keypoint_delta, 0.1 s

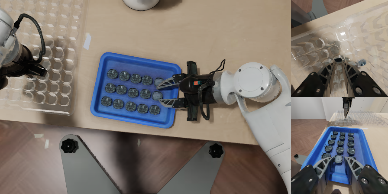R 60 843 160, -79 61 1, 1 0 100, 33. L -283 841 223, 0 100 -1, -91 1 40, 13. Camera 869, 2 98 18, 100 -2 0

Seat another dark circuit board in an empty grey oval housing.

R500506500500499505500500496 L501500500505499497491500503
